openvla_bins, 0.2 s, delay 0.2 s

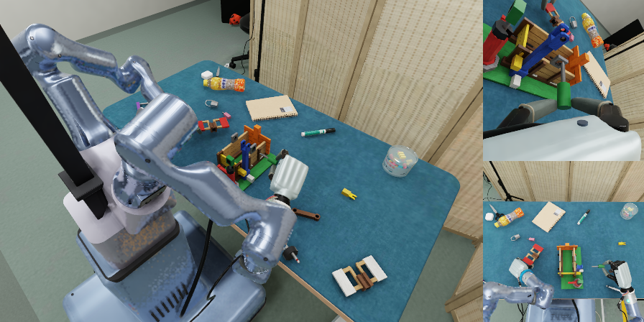R 102 5 825, -28 -32 90, 48 -86 -15, 15, tips -6 77 132, -4 117 138, -12 86 85, -30 85 81, -49 91 78. L -182 -140 1133, 44 52 74, -38 -63 67, 64, tips -8 53 136, -7 137 144, 5 86 86, 23 87 81, 41 93 79. Camera 780, 0 -68 -73

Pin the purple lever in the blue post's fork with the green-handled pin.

128 128 128 128 128 128 0 128 128 128 128 128 128 128 128 128 128 128 128 128 128 128 128 129 128 128 128 128 48 128 128 128 128 128 128 128 128 128 128 128 128 128 128 128
